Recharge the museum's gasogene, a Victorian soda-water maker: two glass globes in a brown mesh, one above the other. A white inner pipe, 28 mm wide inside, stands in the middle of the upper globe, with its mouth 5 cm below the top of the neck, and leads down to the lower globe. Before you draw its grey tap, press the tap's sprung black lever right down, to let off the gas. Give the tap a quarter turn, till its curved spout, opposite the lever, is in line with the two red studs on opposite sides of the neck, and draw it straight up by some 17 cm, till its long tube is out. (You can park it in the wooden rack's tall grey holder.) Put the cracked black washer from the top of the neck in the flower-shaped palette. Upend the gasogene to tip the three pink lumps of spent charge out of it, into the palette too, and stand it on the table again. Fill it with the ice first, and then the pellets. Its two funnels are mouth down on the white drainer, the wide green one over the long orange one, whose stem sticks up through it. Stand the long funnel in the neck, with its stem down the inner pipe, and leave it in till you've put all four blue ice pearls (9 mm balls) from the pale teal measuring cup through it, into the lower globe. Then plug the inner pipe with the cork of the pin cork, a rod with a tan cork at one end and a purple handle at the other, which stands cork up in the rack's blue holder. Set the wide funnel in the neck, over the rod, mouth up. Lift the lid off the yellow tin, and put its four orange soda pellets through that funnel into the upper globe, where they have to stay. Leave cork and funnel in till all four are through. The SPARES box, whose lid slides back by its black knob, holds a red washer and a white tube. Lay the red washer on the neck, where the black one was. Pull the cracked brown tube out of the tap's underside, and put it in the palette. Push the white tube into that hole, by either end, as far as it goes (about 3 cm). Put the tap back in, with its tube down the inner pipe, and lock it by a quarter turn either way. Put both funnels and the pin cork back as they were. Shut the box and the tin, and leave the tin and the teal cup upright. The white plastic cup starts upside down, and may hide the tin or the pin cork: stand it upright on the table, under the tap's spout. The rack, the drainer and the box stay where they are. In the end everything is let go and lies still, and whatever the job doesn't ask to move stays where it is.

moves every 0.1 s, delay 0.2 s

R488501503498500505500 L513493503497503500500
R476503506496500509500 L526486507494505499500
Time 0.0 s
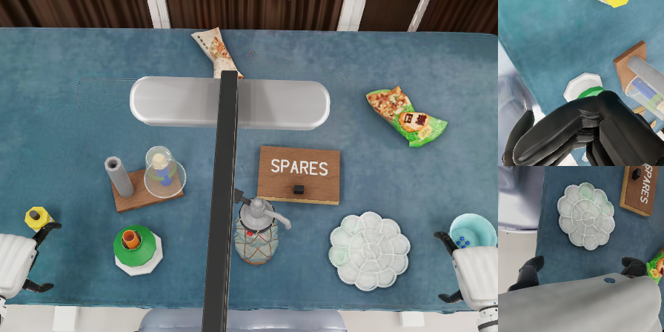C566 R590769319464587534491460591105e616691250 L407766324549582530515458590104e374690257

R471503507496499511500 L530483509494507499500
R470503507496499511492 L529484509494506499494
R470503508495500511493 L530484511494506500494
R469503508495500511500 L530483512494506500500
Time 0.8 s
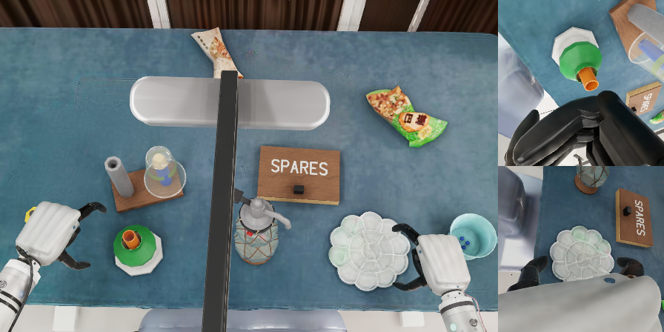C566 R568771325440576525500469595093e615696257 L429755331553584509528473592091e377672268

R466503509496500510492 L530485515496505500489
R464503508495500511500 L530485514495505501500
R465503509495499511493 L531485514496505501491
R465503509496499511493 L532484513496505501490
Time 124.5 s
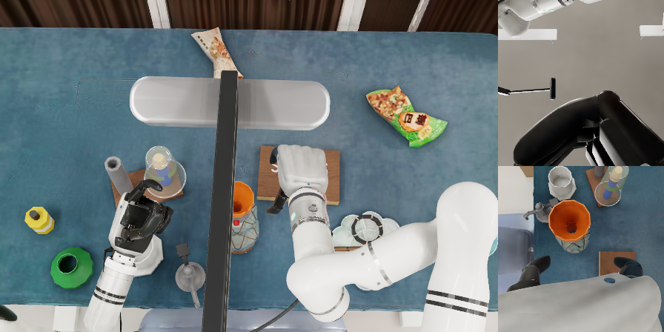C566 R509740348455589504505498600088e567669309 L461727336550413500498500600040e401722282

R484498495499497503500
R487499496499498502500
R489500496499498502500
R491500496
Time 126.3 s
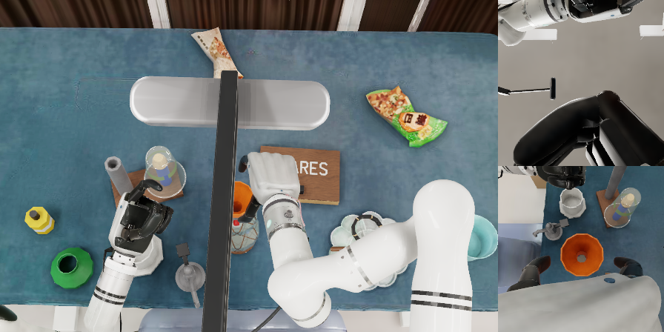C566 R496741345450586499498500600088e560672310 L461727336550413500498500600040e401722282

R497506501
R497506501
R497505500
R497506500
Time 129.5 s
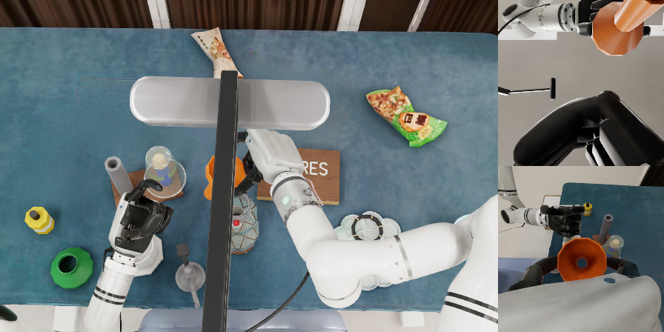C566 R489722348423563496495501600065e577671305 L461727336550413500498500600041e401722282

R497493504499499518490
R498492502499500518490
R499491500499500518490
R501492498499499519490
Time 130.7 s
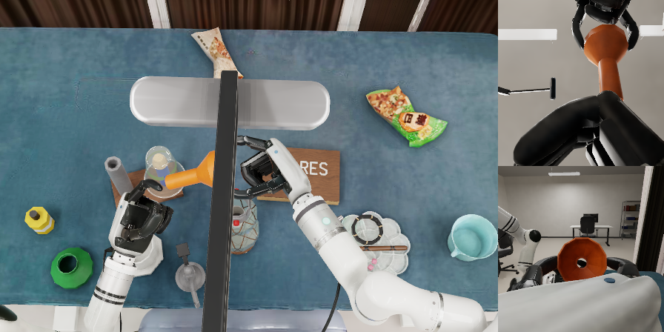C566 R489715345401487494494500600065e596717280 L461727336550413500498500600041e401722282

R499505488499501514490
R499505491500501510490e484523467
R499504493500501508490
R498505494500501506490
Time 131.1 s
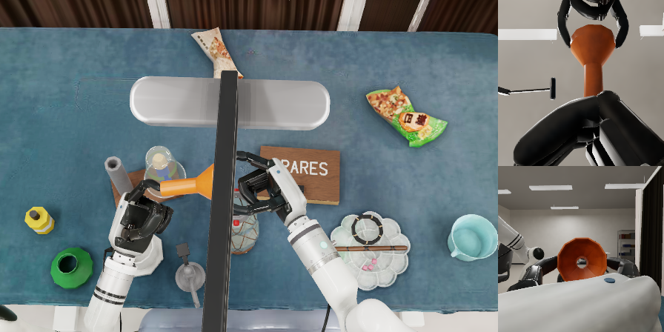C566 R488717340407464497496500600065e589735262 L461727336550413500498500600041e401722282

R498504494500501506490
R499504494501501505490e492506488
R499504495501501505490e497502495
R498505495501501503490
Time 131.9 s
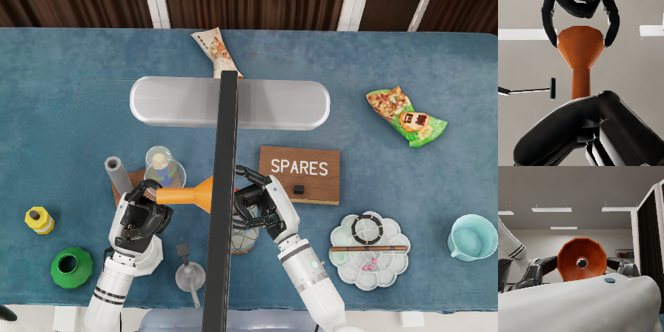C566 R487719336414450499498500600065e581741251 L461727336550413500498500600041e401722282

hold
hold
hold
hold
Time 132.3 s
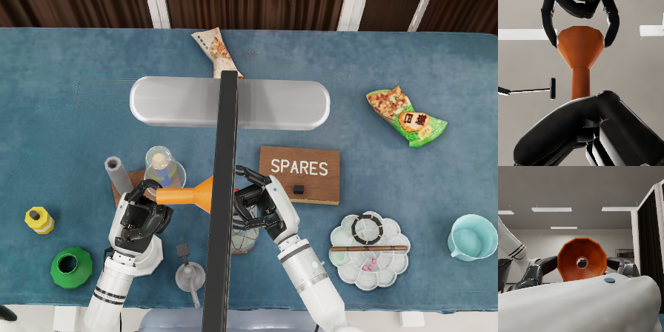C566 R487719336414450498498500600065e582741252 L461727336550413500498500600041e401722282

L504492500
L509484500500501500500
L510481501
L509483502
L505490501500500500466
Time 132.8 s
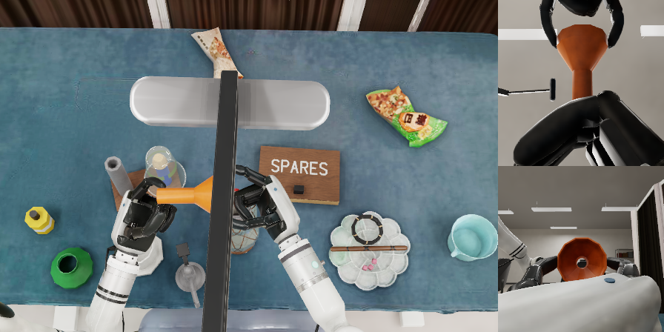C566 R487719336413450499498500600065e582740252 L464723336550413500499500600041e400720283

L502497501500500500466
L500500501500500500490
L500500500500500500491
L500500500500500500491
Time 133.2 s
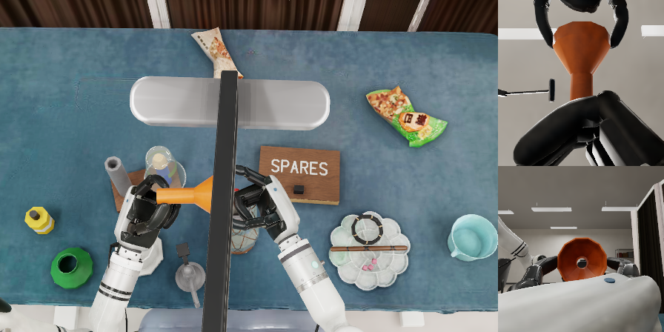C566 R487719336413450499498500600066e582740252 L465719336550413500499500600024e400718285

L500500500500500500491
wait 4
R500500500500500500527
R500500500500500500527
R500500500500500500515
hold
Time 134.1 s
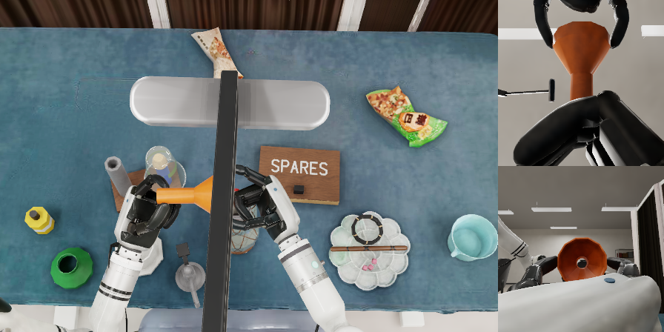C566 R487719336414450499498500600073e582740252 L465719336550413500499500600024e400718285

hold
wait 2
R513508501
R526516501501501500500
R524518502502502497500
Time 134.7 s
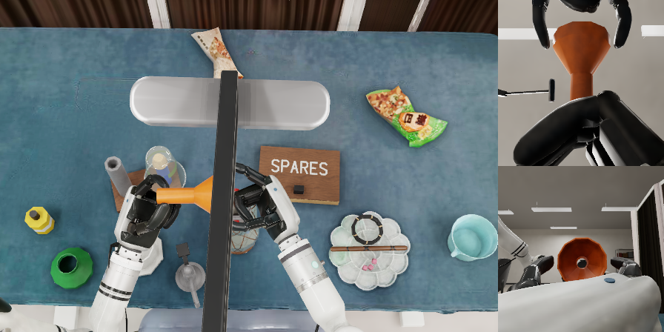C566 R488719336414449498498501600080e583740252 L465719336550413500499500600024e399718285

R523514498508505496505e517489505 L496507500501502508490
R528512497513510496505e512491506 L491515500503503516490
R532512495515512495510 L488518501504503520490
R532509493514510497509 L489517501503503519490
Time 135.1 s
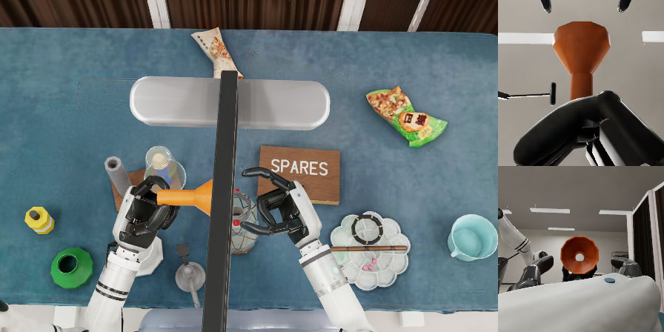C566 R499725336414450501504495600081e589736250 L465721336556417498501498600024e398717285

R522507495510507497505 L492511500502502512490
R522506496509507497509 L493510500502502511490
R529508495510508498509 L493513499502503513490
R530509495509508498506 L491512501502502513490
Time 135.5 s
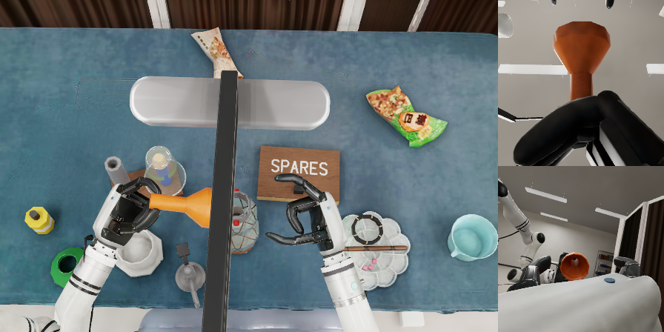C566 R511729334412453504516478596089e591735249 L461727336572431493505495600024e393710286

R529508494510508498508e499501502 L492513500502503514490
R531509495511508498507e496503505 L491515500502503516490
R525507496509507498505 L491513501502502513490
R513502497511508498500 L490515500503503514490
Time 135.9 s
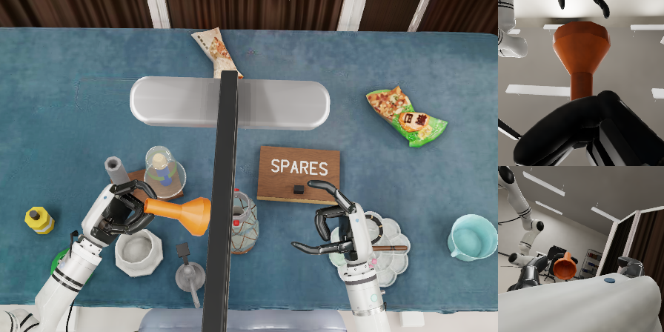C566 R524733332411455508526465590097e590736249 L458733336584447488510493599024e391705286

R507499498513510498500 L489519499503504518490
R501498499508506499500 L486520501503504520490
L485520501503504520490
Re502498507 L485521501503503520490
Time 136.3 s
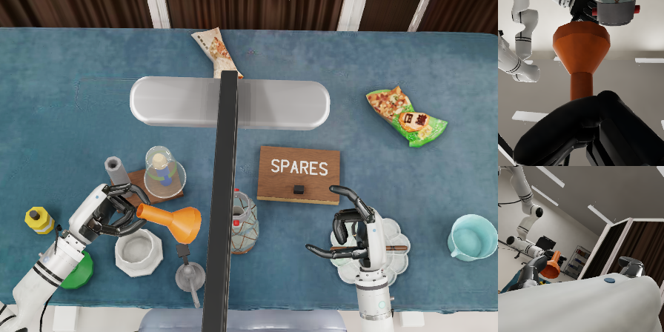C566 R530734331411457512535451580098e585739250 L453740336593468482516492598024e389700287

Re503498508 L485521500503503520490
L486520500503504520490
L486519501503504520490
L487518501503504519490
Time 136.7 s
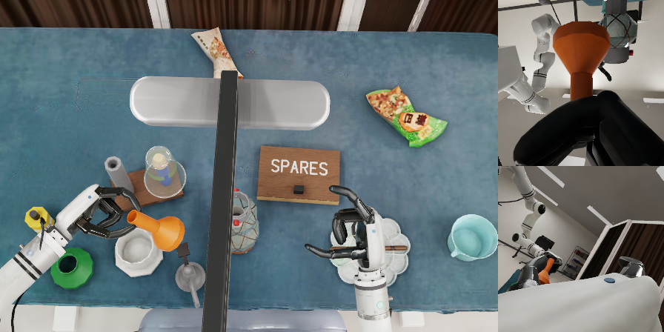C566 R529734331411456512536450579098e585739252 L448749336597496477523493597024e388693288

L488517500502503518490
L493510500501502511490
Re503498508 L494508500501502510490
Re503497508 L495511500502502512490
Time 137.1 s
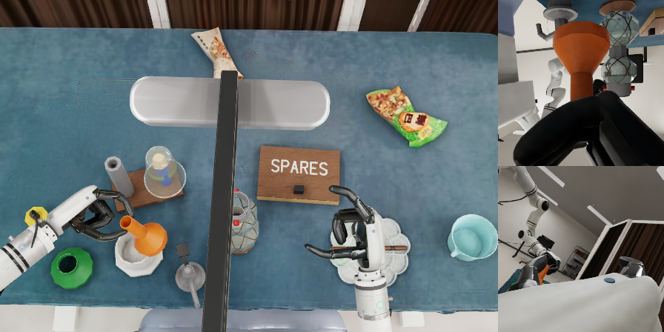C566 R529734331411456513536450579098e585739252 L443756337594522473529495596024e388686289

L495509500501502511490
L496505501500501507490
L497505501501501506490
L498506500501501507490
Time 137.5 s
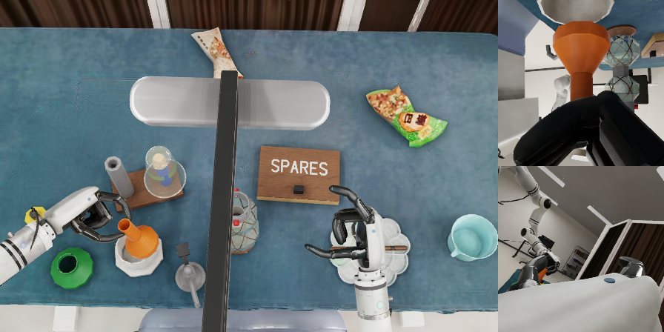C566 R529734331411456512535450579098e585739254 L441760337589536471532498595024e388682291

L499506500501501507490
L498505501501501507490
Re502498507 L498505501501501507490
Re502498508 L498504501501501505490
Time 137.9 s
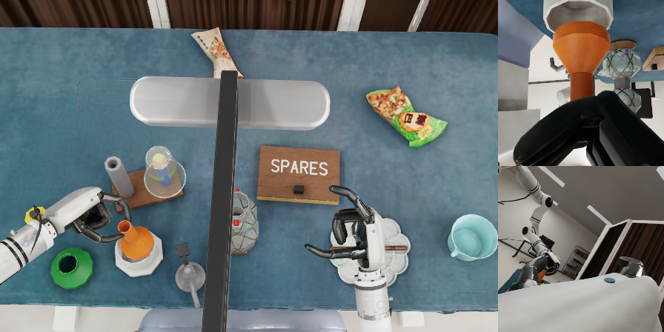C566 R529734331411456513535450579098e585739254 L440763337584545470534499594024e389679291

hold
hold
hold
hold
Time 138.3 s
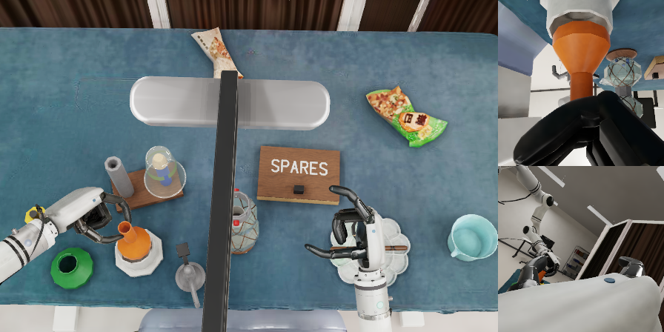C566 R529734331411456512535450579098e586738256 L440764337581550470535500594024e390678292

L499501499
L499503498
L499505498
L500507498
L501506499
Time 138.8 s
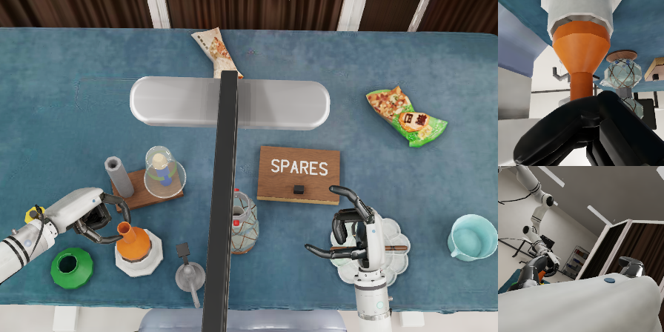C566 R529734331411456513535450579098e586738256 L439765337581550470535500594024e390678292

L501506499
L501506500
L501505500
L501505500
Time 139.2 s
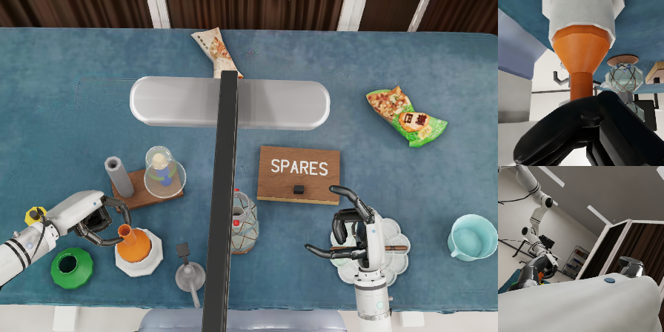C566 R529734331411457513535450579098e586738256 L439767336581550469535500594024e390681292

L500506500
L501506499
L501505499
L501506500
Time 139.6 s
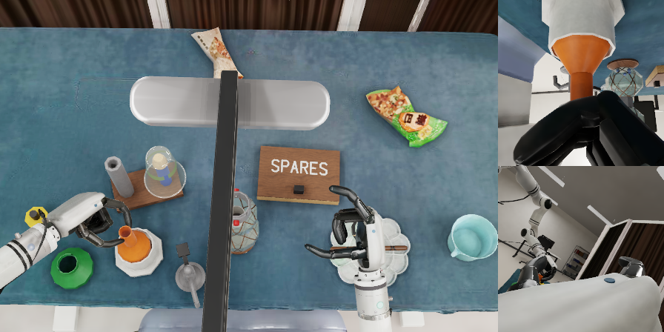C566 R529734331411457513535450579098e586738256 L439770336581551470535500594024e390683292

L501505500
L502505499
L501506500
L501506500
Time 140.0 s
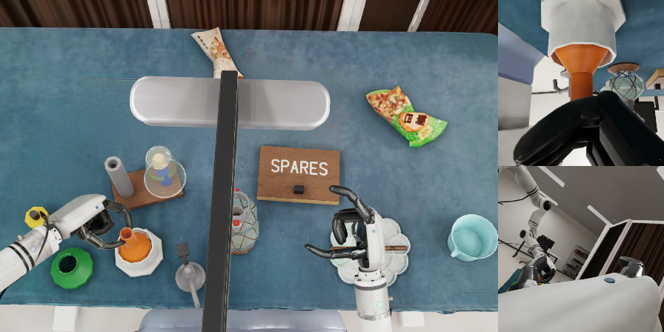C566 R529734331411457513535450579098e586738256 L439772336581550469535500594024e390686292

L501506499
L501506499
L501505500
L502505500
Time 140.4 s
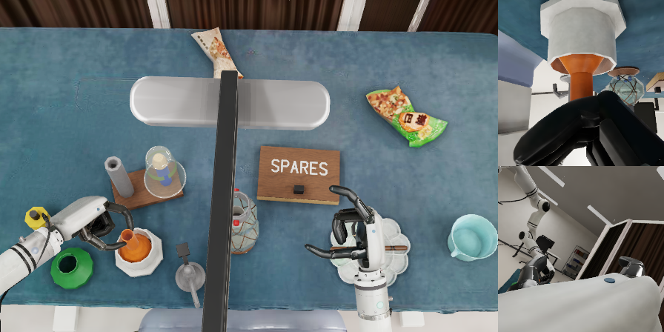C566 R529734331411457513535450579098e586738256 L439775336581551470535500594024e390688292

L502506499
L501505499
L501502500
L501500500
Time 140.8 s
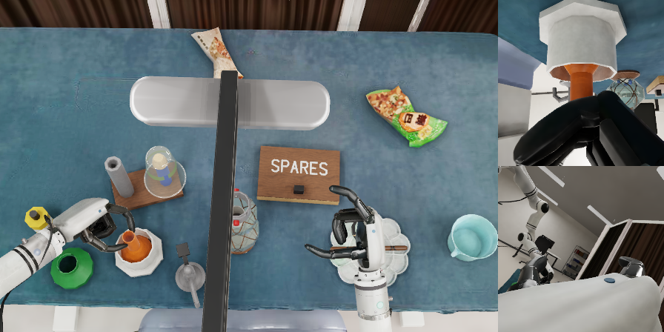C566 R529734331411457513535450579098e586738256 L439777336581550470535500594024e390691291

hold
hold
L501500499500500500526
L501500499500500500526
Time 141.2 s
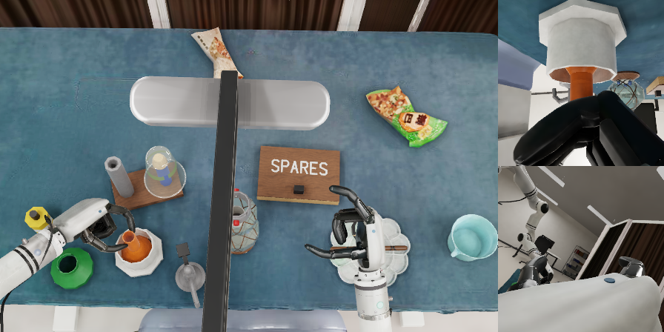C566 R529734331411457513535450579098e586738256 L439777336581550470535500594024e390691291

L500500500500500500515
L499500500500500500505
hold
hold
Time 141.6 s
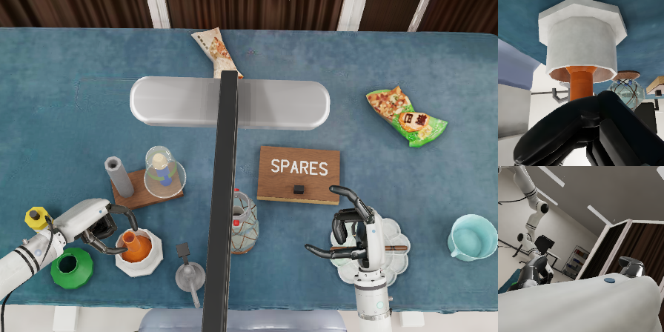C566 R529734331411457513535450579098e586738256 L439777336581550470535500594037e390691291

hold
L487492504
L473483509
L474483516506503506500
L485486517510506511500
L497484522511508512508
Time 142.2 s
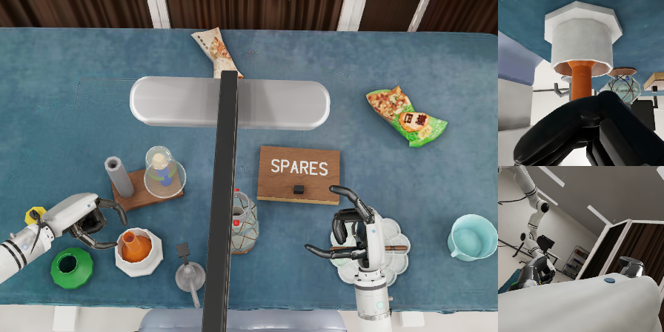C566 R529734331411457513535450579098e586738256 L433774339580551470536499593037e390689291

L499481528512508513508
L505481530511508513513
L508482530511508513511
L512483527511509513514
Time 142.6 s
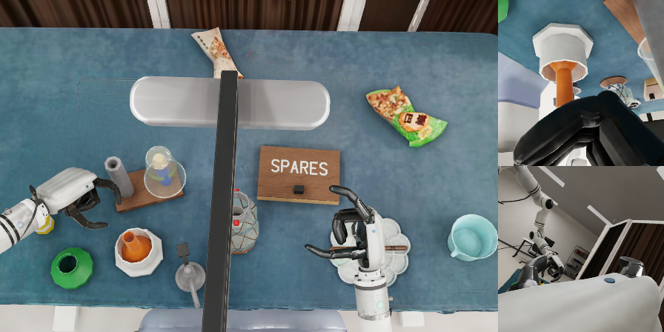C566 R529734331411457513535450579098e586738256 L432767348567569471547492588044e392682294

L514485524510509513511
L517489522510509513513
L519491521510508513510
L520494521509508512513
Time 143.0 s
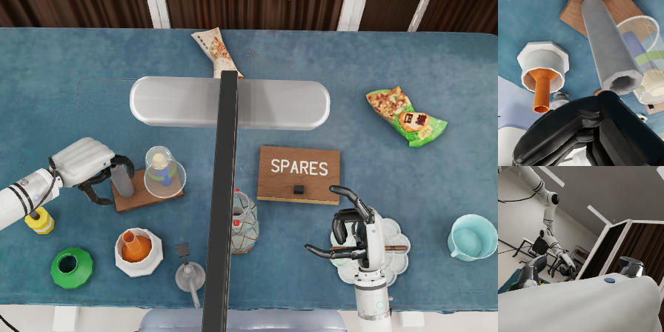C566 R529734331411457513535450579098e586738256 L437762358549584476560488579058e397674298

L520495521509509513511
L519498522509509513511
L518499520507508511508
L512501514505506508505
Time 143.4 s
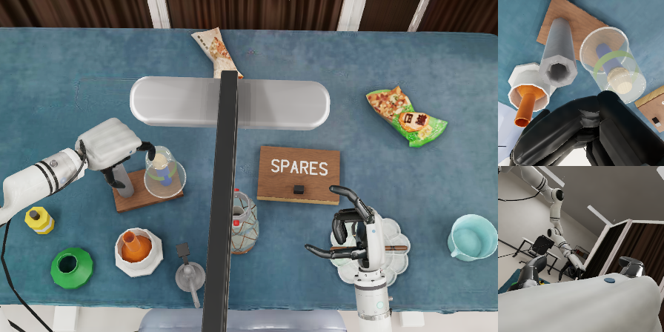C566 R529734331411457513535450579099e586738256 L444760367529594484571490569070e404669302

L509502511505505507500
L507503511505505507500
L508502511504505506500
L506502509503504506500
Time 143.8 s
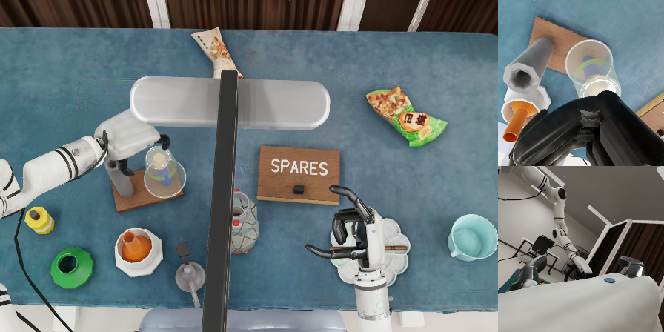C566 R529734331411457513535450579099e586738256 L449760372516598491578493562073e408668304

L504502505502502504500
L503503504502503504500
L502504505503504505500
L503505505504505507500
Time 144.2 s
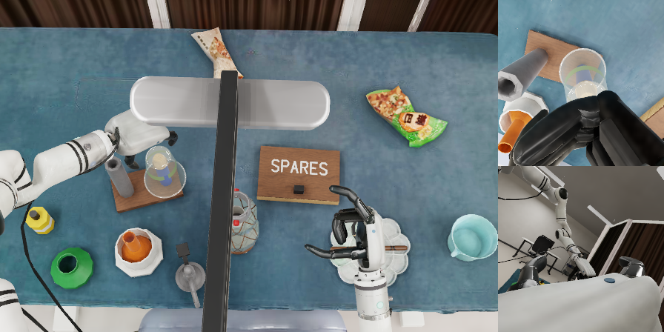C566 R529734331411457513535450579099e586738256 L451760375509599495582495558073e411669306

L502506505504505507500
L502504504503503505500
L501502502
hold
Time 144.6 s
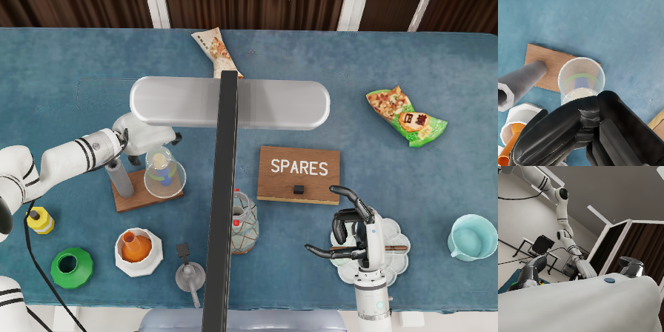C566 R529734331411457513535450579099e586738256 L452762377501600500585499552073e413669307

hold
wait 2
L500507500499501500500
L500512500
L500515498
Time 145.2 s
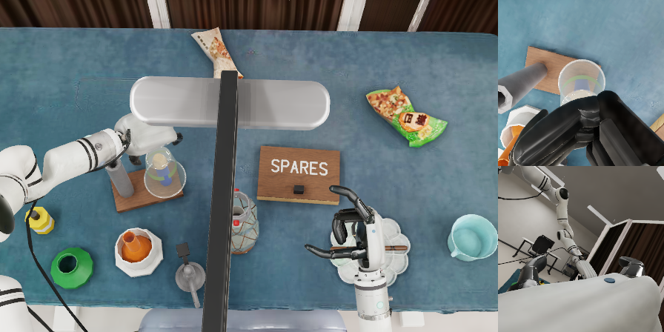C566 R529734331411457513535450579099e586738256 L452763378500600501586500552074e414670307

L500512498
L500509499
L500507500
L500507500
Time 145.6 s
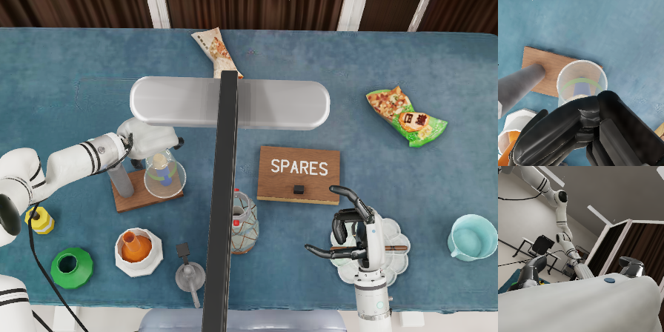C566 R529734331411457513535450579099e586738256 L452767377499600500586501551074e414674308

L500507500
L500508500
L500506499
L500503499500500499463
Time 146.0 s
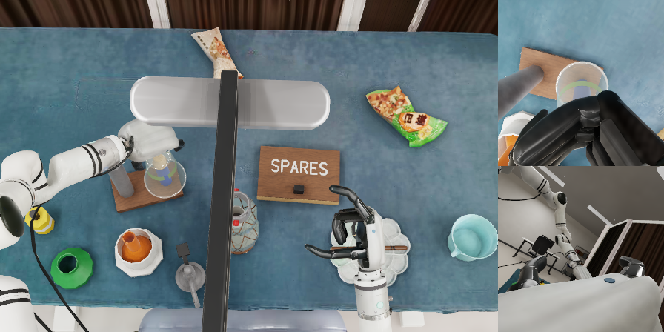C566 R529734331411457513535450579099e586738256 L452770378499600500586501551074e414676308

L500501500500500499463
L500500500500500500487
L500500499500500500489
L500500499500500500489
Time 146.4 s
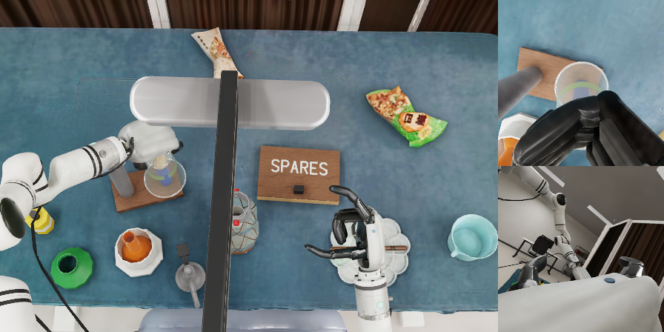C566 R529734331411457513535450579099e586738256 L452771378500600500586500551057e414678308

L499500500500500500489
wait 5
R501501511 L500485500
R501501523 L500470500
R500501525 L500464503
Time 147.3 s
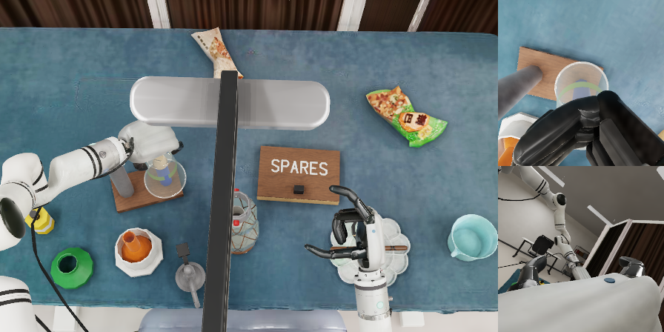C566 R529734332411457512535450579099e586738257 L452771377500600500586500551057e414676308

R498500524 L499465503
R497499525 L499465502
R497499523 L500465503
R498500512e496497514 L500465502
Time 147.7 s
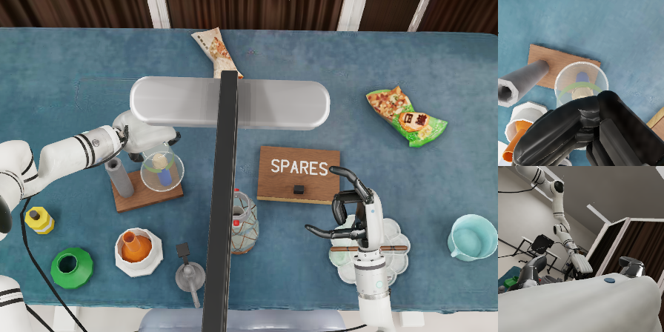C566 R530734341411457512535450579099e583738263 L452758377500600499586500551057e414666306

R499500504e499497509 L500464501
L500465502
L504475500499500495490
L507483499497499489490
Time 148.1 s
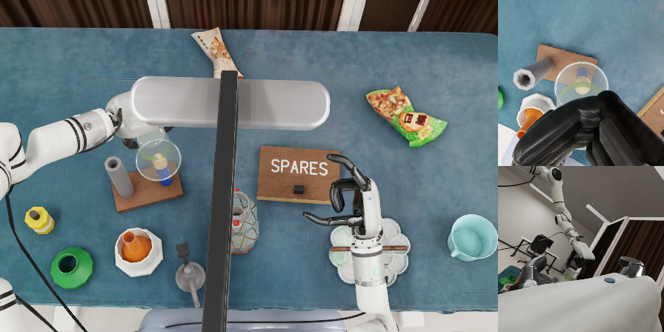C566 R529734346411456512535450579099e582737268 L452744377500600499586500551057e415656303

L512490496496499486490
L519493494495499484490
L526494492494499482490
L526495493494498482490
